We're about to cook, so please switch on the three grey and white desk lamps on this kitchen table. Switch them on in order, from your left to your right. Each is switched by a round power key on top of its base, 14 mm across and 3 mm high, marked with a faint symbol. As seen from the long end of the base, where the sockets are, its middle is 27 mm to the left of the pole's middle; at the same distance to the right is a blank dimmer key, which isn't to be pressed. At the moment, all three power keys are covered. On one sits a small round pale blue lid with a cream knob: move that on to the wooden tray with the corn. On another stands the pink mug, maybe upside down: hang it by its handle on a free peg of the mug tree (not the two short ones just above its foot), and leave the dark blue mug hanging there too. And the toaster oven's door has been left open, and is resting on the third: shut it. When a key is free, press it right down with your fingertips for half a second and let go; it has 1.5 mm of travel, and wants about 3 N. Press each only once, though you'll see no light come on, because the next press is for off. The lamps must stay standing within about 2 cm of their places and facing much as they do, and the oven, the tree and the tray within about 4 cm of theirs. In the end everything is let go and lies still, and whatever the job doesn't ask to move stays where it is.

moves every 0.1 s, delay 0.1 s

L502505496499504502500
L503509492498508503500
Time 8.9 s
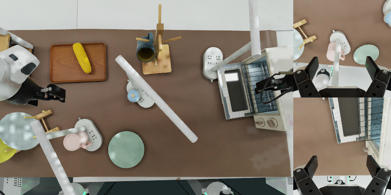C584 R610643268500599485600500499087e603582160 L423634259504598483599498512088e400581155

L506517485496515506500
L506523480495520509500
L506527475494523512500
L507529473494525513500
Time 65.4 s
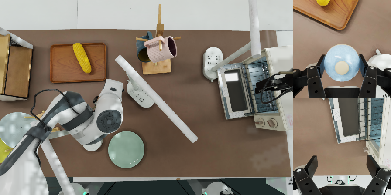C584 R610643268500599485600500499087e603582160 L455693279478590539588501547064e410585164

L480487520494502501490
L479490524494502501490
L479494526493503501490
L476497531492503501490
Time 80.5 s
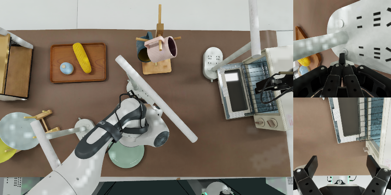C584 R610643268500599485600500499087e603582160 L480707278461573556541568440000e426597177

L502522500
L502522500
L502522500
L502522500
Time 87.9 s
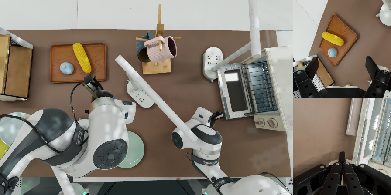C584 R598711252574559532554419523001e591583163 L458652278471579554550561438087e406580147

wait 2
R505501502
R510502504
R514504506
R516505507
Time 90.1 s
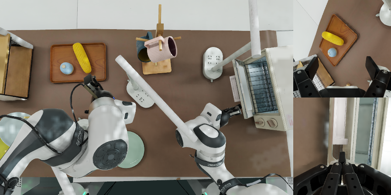C584 R612685258587531537529405510001e593581157 L457652277471579554550561438087e406580147

R538468493499500495500
R539470493499500496500
R534475492498500498500
R528479491
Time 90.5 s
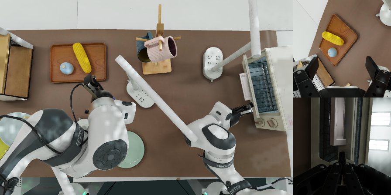C584 R621677260589525538524403508001e595580153 L457652277471579554550561438087e406580146

R518482491497499500500
R511482491497498500500
R507487491497498500500
R505491491497498501500
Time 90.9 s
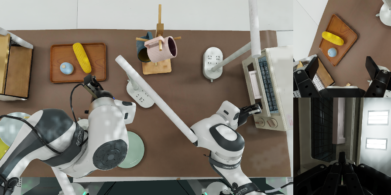C584 R625672260590524537523403507001e597579150 L457652277471579554550561438087e406580146

R505494490497498501500
R506496491497499501500
R506496491497499500500
R506497491497499500500
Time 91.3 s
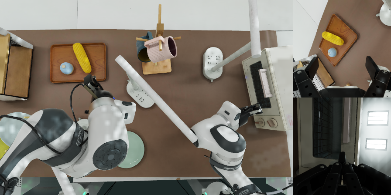C584 R625671260589525538523403507001e598579148 L457652277471579554550561438087e406580146

R505497491497499500500
R503496493
R501497496
R499498498
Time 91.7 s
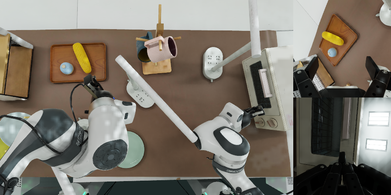C584 R627671258589526538524403510001e598578146 L457652277471579554550561438087e406580146

hold
R499502502
R499502502
R500502502
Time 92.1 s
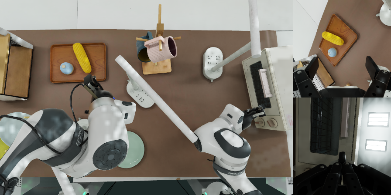C584 R626670257589526538523403511001e599578144 L457652277471579554550561438087e406580146

R500502502
R500502502
R500502502
R500502502
R499502502
R499502502
R499501502
R499500502
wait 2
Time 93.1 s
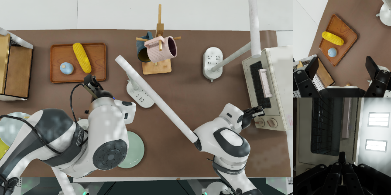C584 R626671257589526538523403511001e599578145 L457652277471579554550561438087e406580146

hold
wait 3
R493508505499498501500
R485516511498496502500
R481524523496492505500
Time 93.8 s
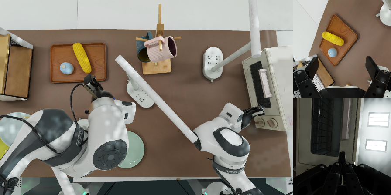C584 R626671258589526538523403511001e598579146 L457652277471579554550561438087e406580146

R480529534494490507500
R483529540493489508500
R486526545491487509500
R488523548490486510500
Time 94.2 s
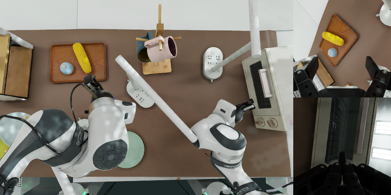C584 R619679265583535544530406518001e597579151 L457652277471579554550561438087e406580146

R489518545490487509500
R486514545489486510500
R482512546489485511500
R484510538490488510500
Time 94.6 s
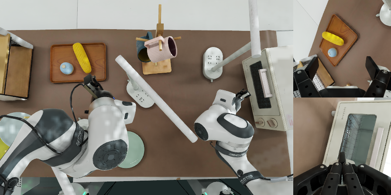C584 R616685276574547548536412530001e597581156 L457652277471579554550561438087e406580146

R483510538490488511500
R479512538488488513500
R481510533490490511500
R481510535490489512500
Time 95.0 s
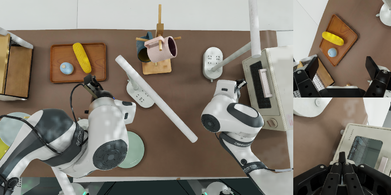C584 R610688289560561552542421545001e598582162 L457652277471579554550561438087e406580146

R479513538489488513500
R482511532490489511500
R483515534491489511500
R484518532492490510500
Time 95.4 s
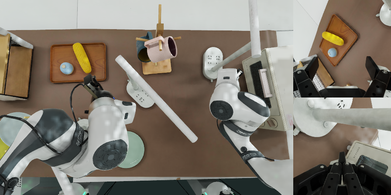C584 R604691298547573550546431557001e599585168 L457652277471579554550561438087e406580146

R486516526494492508500
R490518522496493506500
R491519517497495505500
R492518513497495504500
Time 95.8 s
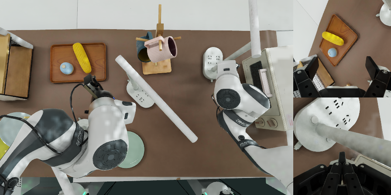C584 R601696305538579548547439563001e599588174 L457652277471579554550561438087e406580146

R495516510498496503500
R496513507499497502500
R497510506
R497508505
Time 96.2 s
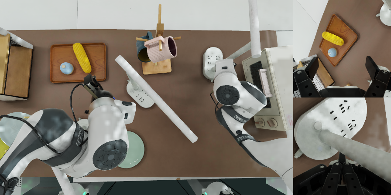C584 R601702307536581547547441566001e599590179 L457652277471579554550561438087e406580146

R497507505
R498507505
R499507505
R499505505
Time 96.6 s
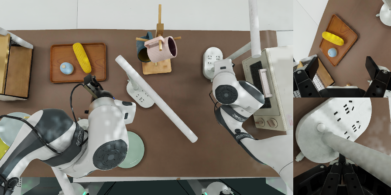C584 R600704307535581546547442566001e599591180 L457652277471579554550561438087e406580146

R499502505
R499499505
R499498504
R499497504
